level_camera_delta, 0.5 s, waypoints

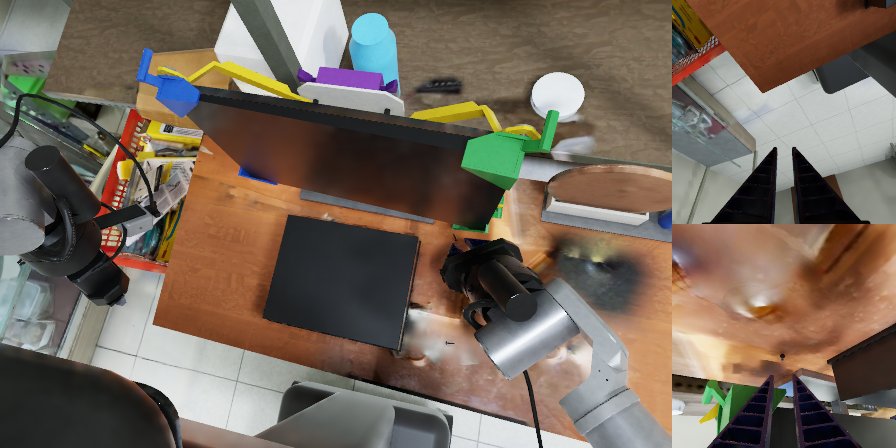R 63 812 167, -17 86 47, -94 0 -34, 21. L -478 642 71, -13 95 -27, 78 -7 -63, 17. Camera 854, -19 95 25, 98 20 0

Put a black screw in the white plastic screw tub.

R500500500500500500499 L480497500506492503501
